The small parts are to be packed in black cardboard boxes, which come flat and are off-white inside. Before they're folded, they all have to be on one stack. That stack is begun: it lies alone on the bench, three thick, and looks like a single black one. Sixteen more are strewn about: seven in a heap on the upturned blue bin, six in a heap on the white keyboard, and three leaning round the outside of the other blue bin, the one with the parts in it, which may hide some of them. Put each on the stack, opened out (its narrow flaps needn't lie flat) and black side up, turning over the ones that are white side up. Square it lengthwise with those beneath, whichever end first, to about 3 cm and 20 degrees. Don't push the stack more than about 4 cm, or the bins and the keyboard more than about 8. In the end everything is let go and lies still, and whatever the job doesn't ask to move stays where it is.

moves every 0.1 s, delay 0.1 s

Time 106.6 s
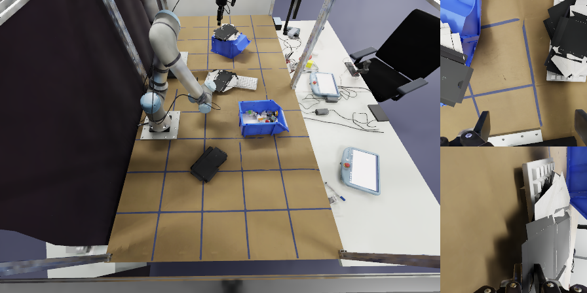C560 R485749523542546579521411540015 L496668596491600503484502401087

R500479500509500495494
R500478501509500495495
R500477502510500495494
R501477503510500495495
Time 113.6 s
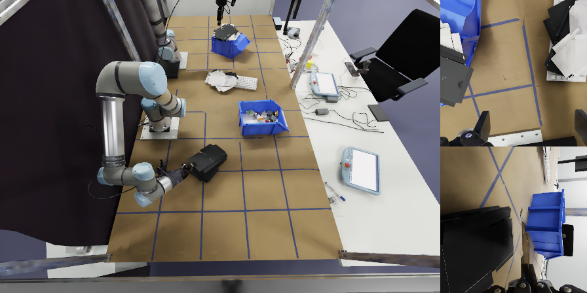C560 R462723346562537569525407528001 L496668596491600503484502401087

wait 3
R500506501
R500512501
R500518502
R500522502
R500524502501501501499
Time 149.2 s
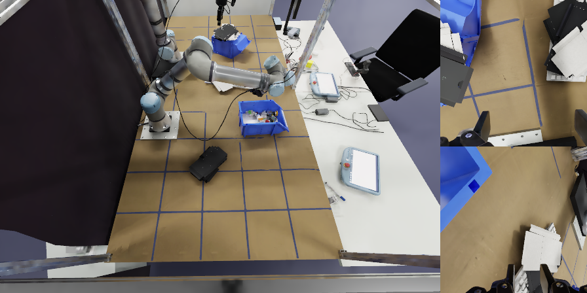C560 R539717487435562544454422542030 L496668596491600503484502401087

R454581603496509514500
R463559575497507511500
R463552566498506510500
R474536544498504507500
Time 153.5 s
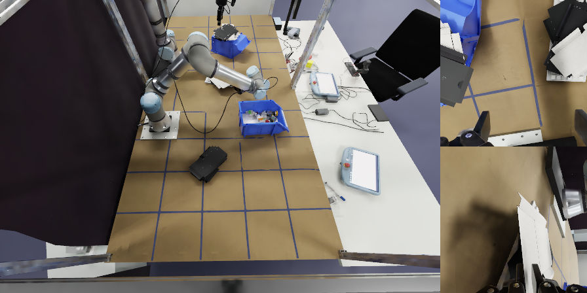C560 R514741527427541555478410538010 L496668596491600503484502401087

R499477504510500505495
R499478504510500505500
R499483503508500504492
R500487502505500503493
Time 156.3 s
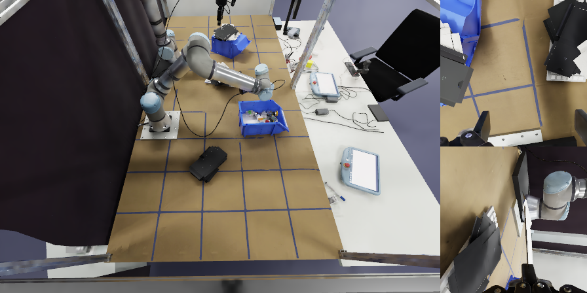C560 R516715513429526565474404510001 L496668596491600503484502401087

R482445403509502461499
R470446397507501457499
R457446388504500451499
R462458411502500460499
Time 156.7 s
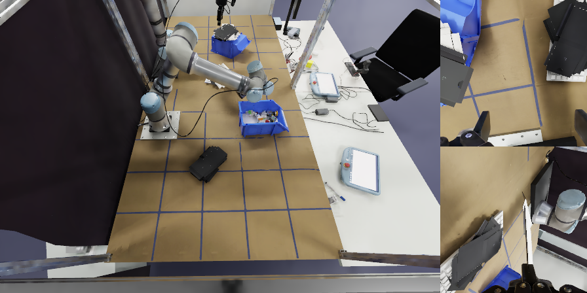C560 R513701489442542570444417503001 L496668596491600503484502401087

R453464413499499459499
R446471418496498459499
R439477419493497458499
R436483425490496459499
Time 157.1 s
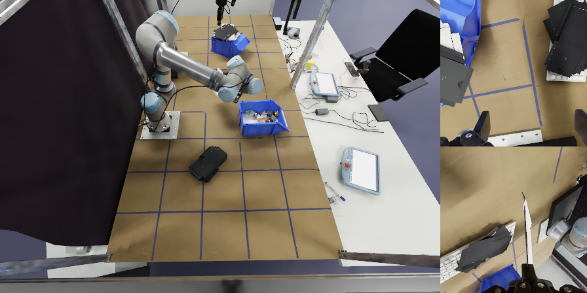C560 R502691466460559570418442502001 L496668596491600503484502401087

R439490436488496463499
R447496450488496470499
R460499465490497478499
R474501478493498486499
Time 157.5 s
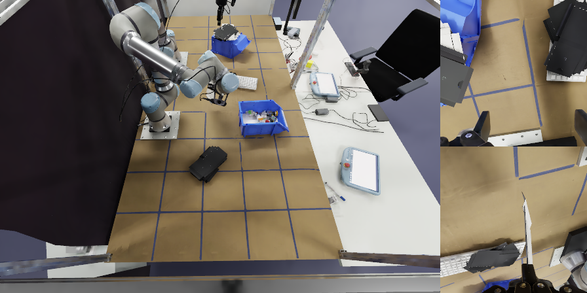C560 R488688449479574564404471502001 L496668596491600503484502401087

R485501488496498492499
R492501494498499496499
R496501498
R498500499
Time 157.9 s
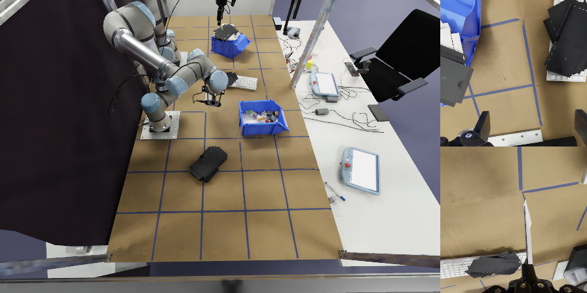C560 R483688445485579560402480502001 L496668596491600503484502401087

hold
hold
R500501498501501500499
R503505489503502499499
R507510475507505497499
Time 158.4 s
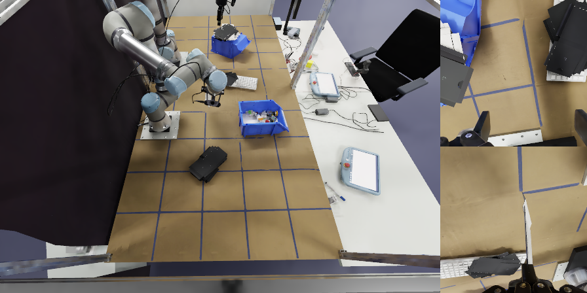C560 R483688445485579560402480502001 L496668596491600503484502401087

R510516458511508495499
R512522439516512491499
R512527421519517487499
R508532404521521483499
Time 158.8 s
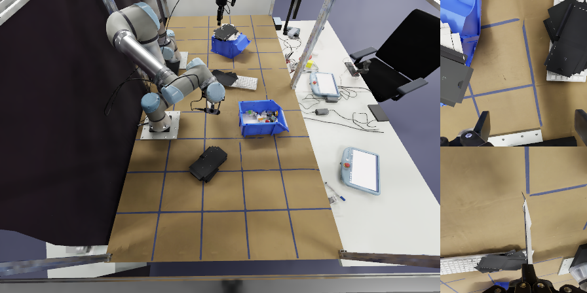C560 R485692436492574567401484506001 L496668596491600503484502401087

R502535389521525478499
R492537378520529474499
R491529404514524479499
R482529399512526477499
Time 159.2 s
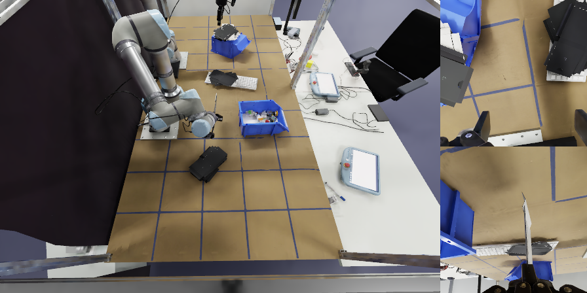C560 R486700411517561578403498523001 L496668596491600503484502401087

R472529395509529475499
R461531387507533471499
R450533383505536470499
R458525410503528477499
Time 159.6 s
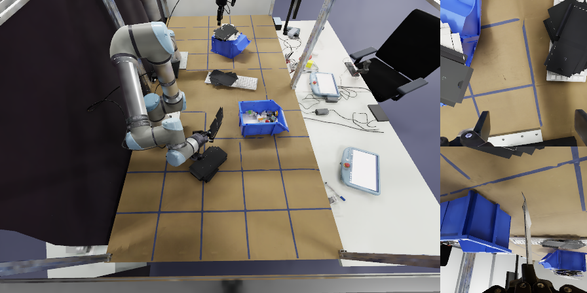C560 R481707385547547575412514546001 L496668596491600503484502401087

R452524416500528478499
R450522423498527480499
R448522428497527481499
R451519438497524484499
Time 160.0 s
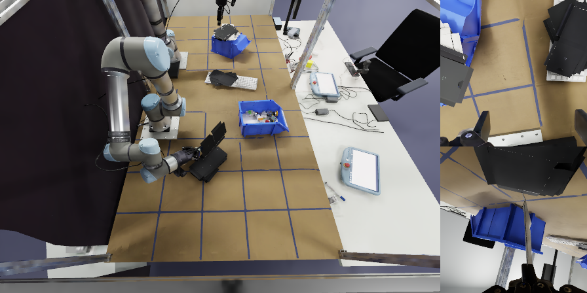C560 R470713363572535561430529565001 L496668596491600503484502401087

R461515453497519488499
R473510470498513492499
R484506482499508495499
R492503491500504497499
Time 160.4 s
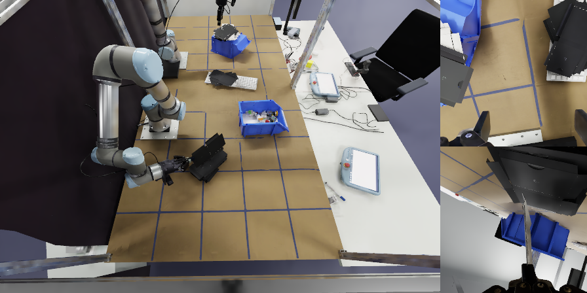C560 R460717351584527547446538575001 L496668596491600503484502401087

R497502495
R499501498
hold
hold
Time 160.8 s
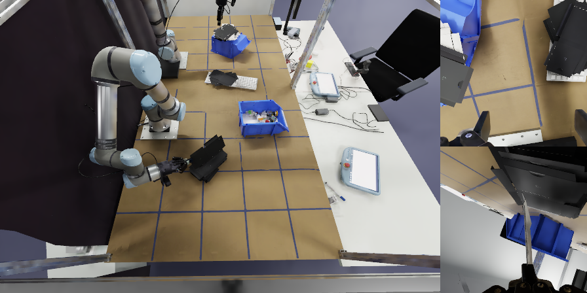C560 R458717349586526544449539576001 L496668596491600503484502401087

hold
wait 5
R500500500479494490499
R500500500458488480499
R500500500439482470499
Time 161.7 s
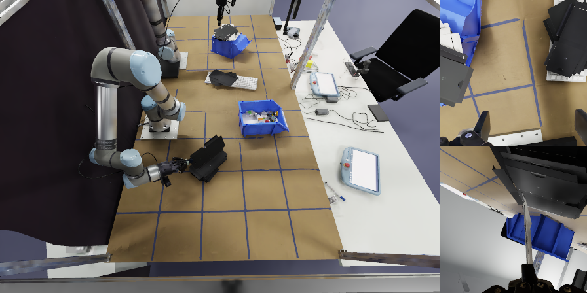C560 R458717349586525544449544574001 L496668596491600503484502401087

R500500500426478463499
R500500501420476460499
R500500501417475458499
R500506501434480467499
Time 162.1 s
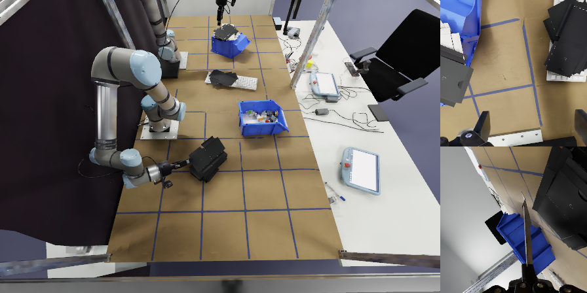C560 R458717349586526544459586530001 L496668596491600503484502401087

R500512501452486476499
R499518501469491485499
R499522501483495492499
R499524501492498496499
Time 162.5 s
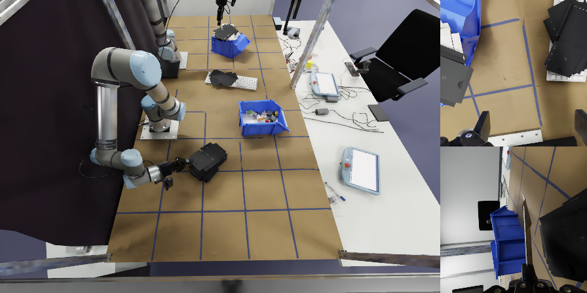C560 R458719349586526544479596485001 L496668596491600503484502401087

R499519501497499498499
R498519499
R497519498
R496521497
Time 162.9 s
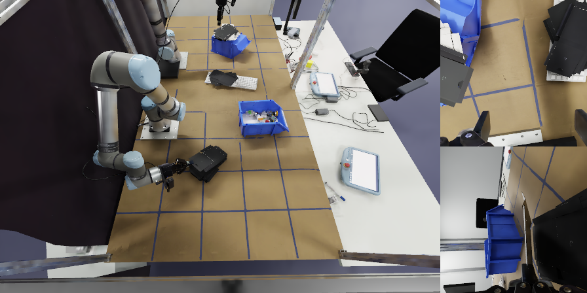C560 R458724349586526544481596480001 L496668596491600503484502401087

R495519497
R495520496
R495521496
R495521496
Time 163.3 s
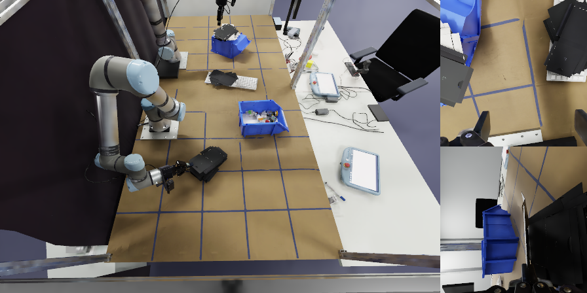C560 R457729348586526544481596480001 L496668596491600503484502401087

R496517497
R497513498
R498509499499500500527
R499507499499500500527
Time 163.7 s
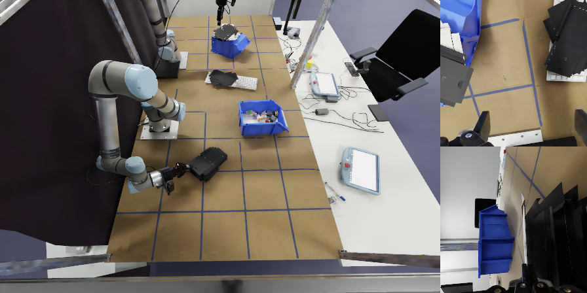C560 R457733347586526544481596480001 L496668596491600503484502401087

R499505500494500505527
R499504500488500510527
R496503497483500515520
R493502493480500519505
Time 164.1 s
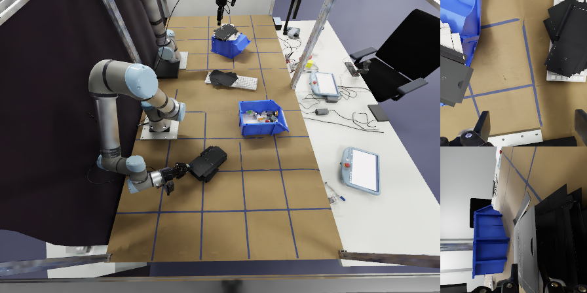C560 R456735347585530543478595476025 L496668596491600503484502401087

R489501489484500515500
R486501486489500511500
R485500485493500506500
R485500485496500503500
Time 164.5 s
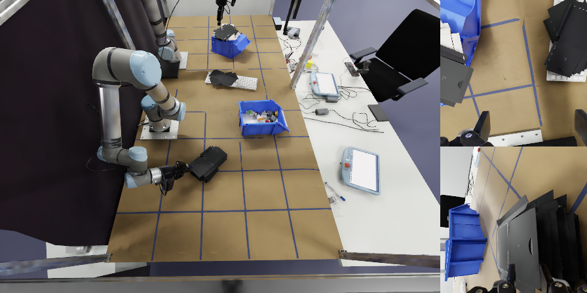C560 R454735345580546538467587463028 L496668596491600503484502401087

R485500485
R489500488
R491495491
R493489493
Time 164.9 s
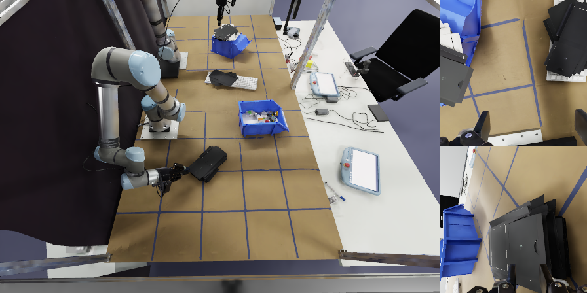C560 R451735341579549537465585461028 L496668596491600503484502401087

R493484494
R493480494
R494477494
R494476494
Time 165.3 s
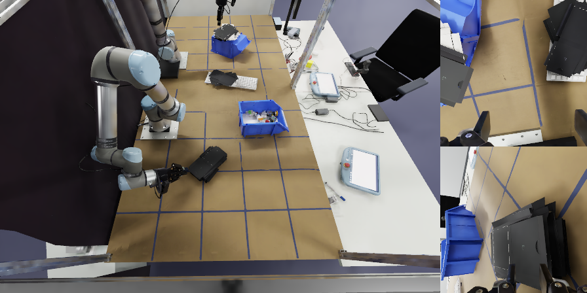C560 R450732339579549537465585461028 L496668596491600503484502401087

R495481495
R496486497
R497492498
R498496499
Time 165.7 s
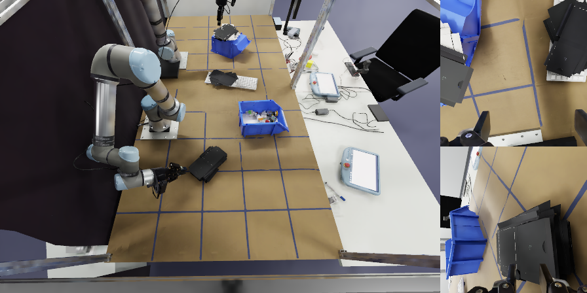C560 R448727338579549537465585461028 L496668596491600503484502401087

R499498499
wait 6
R503499503502500500500
R512497512507501500500
R526492525515503499500
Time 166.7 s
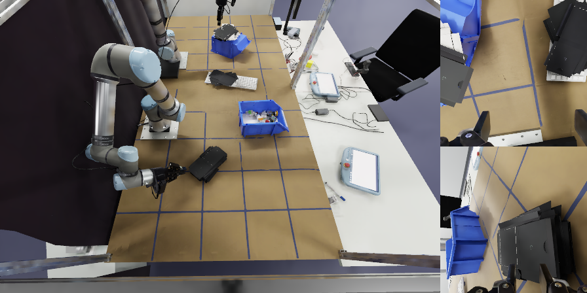C560 R448726338579549537465585461028 L496668596491600503484502401087

R542487541525504499500
R558481559535505500500
R570475576545506501500
R578470590554506504500
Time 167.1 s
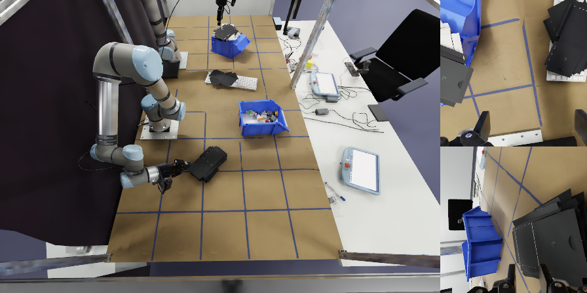C560 R457723347580541542465591478028 L496668596491600503484502401087

R581465603563506508500
R562472582550504508500
R560469589555503511500
R558467595560502516500
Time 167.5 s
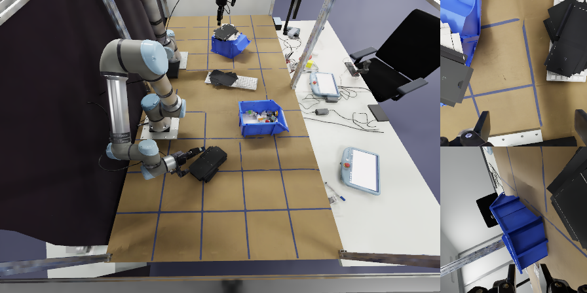C560 R475716368581523554460589522028 L496668596491600503484502401087

R559464607568501521500
R546471586555500518500
R543471591558499523500
R538472594560497527500
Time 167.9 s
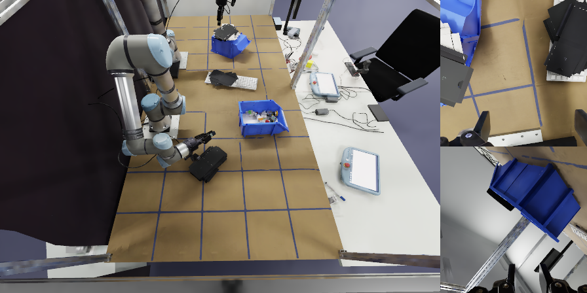C560 R488708391580506560450561561028 L496668596491600503484502401087

R536472601565496532500
R531474605568494536500
R525478603567493539500
R518483597562492539500
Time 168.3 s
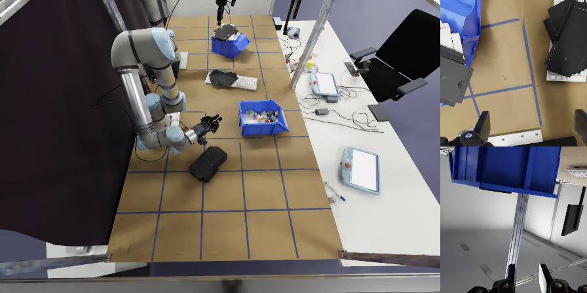C560 R497701414578494562438510578028 L496668596491600503484502401087

R512487587555492537500
R507491575547492534500
R503494561538494528500
R501497545527495521500
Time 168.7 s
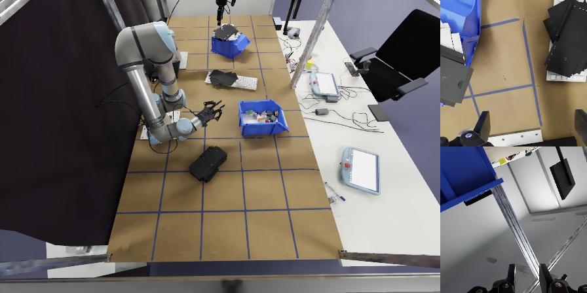C560 R500697436577488563439455566028 L496668596491600503484502401087

R500499529518497514500
R500500517510498508500
R500500509505499505500
R500500505503499502500
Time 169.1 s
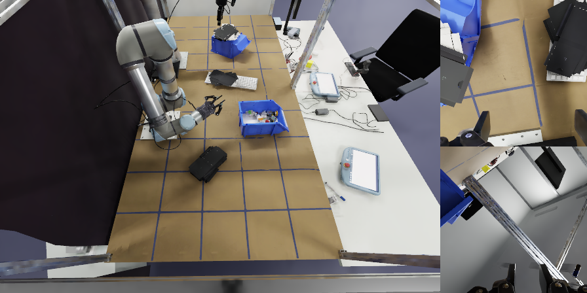C560 R500697444576488563445437554028 L496668596491600503484502401087

R500500503
hold
hold
hold
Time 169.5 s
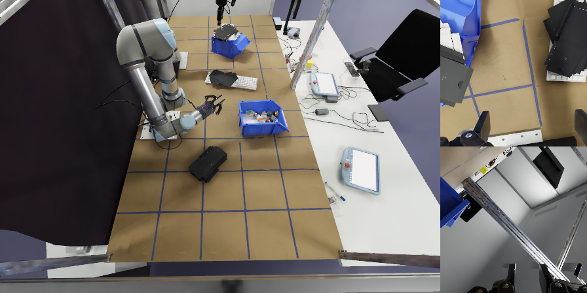C560 R500697445576487563445435553028 L496668596491600503484502401087

hold
R502501501500500501500
R507504507502498505500
R516509517506496510500
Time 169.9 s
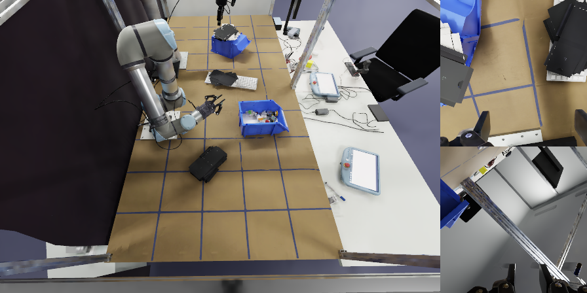C560 R500697445576487564445434552028 L496668596491600503484502401087

R525516530509493517500
R533525545512490524500
R538535562513488531500
R539545580513486537500
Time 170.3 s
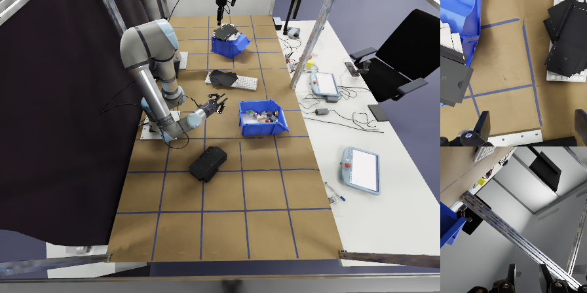C560 R506700452574492567452425545028 L496668596491600503484502401087

R535556597512484543500
R527565611509483546500
R517552589505487536500
R507557596502486537500
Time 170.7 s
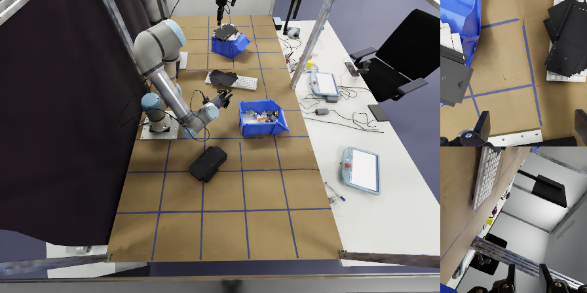C560 R514712473565508576475408531028 L496668596491600503484502401087

R496561600498486536500
R486566607495486538500
R477568608492486537500
R471564600491487534500
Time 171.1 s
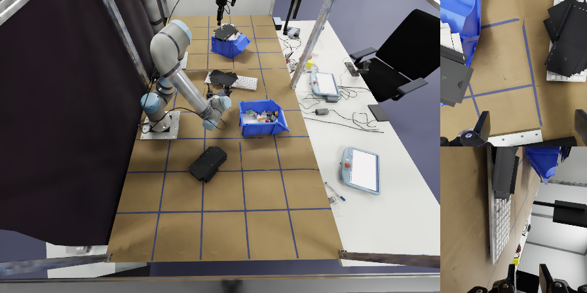C560 R514727497550526583501405530028 L496668596491600503484502401087

R469555583491489528500
R474542562492492520500
R481527539494495513500
R489516522496497507500
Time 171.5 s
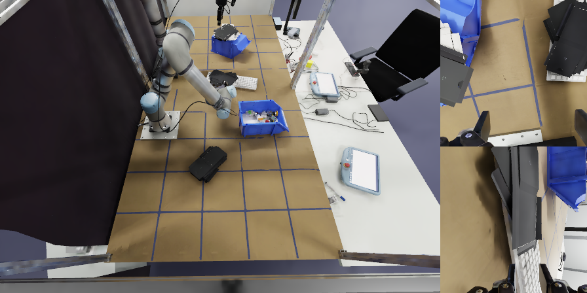C560 R507740518533543584521410538028 L496668596491600503484502401087

R495508511498499504500
R498504505
R500501502
hold
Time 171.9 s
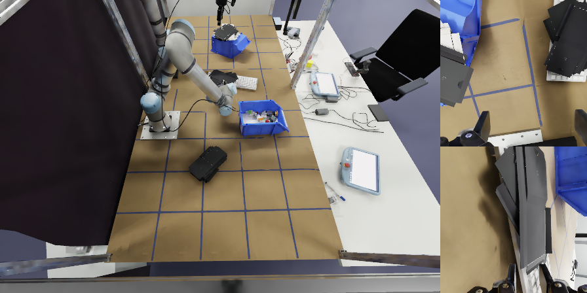C560 R505743522529546584524412540028 L496668596491600503484502401087

hold
hold
hold
R502502504500500499508
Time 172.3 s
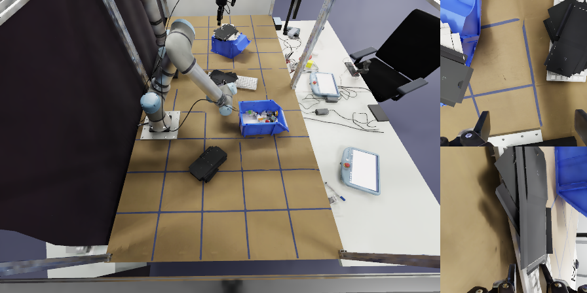C560 R505743522529547584525412541028 L496668596491600503484502401087

R504504510500500499508
R506507515500499499508
R507508518500499499508
R506509518500500500505
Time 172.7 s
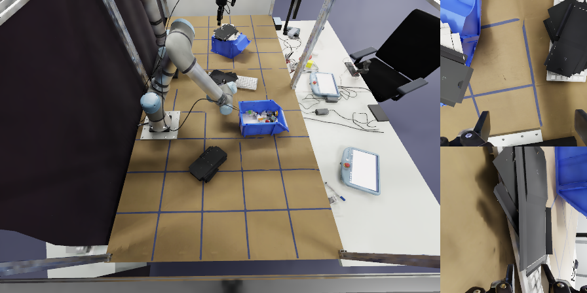C560 R506744524529546584524412541033 L496668596491600503484502401087

R506509518
R506510519
R507511519
R507512520
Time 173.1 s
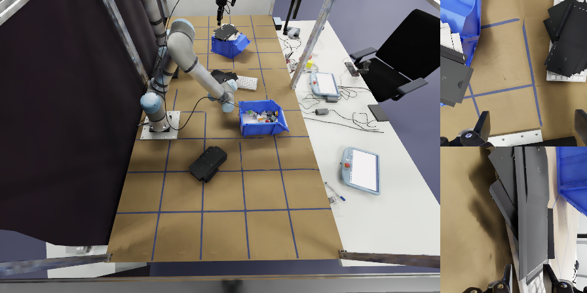C560 R508746529529546584524412541035 L496668596491600503484502401087

R507511518
R505509515
R504506511
R503505508500499499480
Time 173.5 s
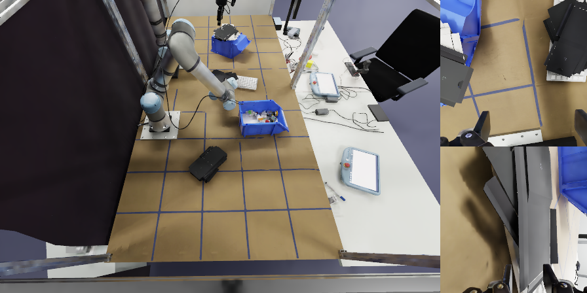C560 R509748533529546584524412541036 L496668596491600503484502401087

R502504506500499500480
R502503505500499500480
R501502504
R500495502503500498483
